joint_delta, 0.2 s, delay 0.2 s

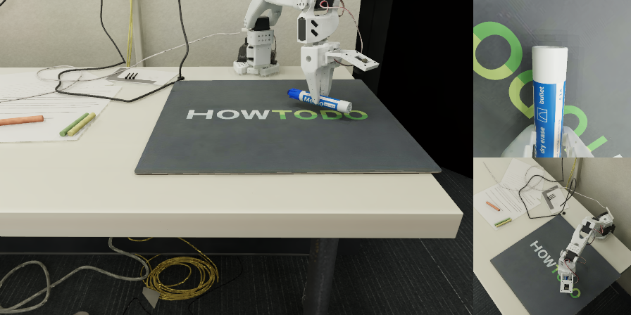R joints -38 42 -42 83 119, 217 176 34, 8 8 -99, 90 -44 3, 18. Camera 878 221 268, -84 -25 -48, -29 96 -1

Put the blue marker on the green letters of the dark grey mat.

R487589392517497486
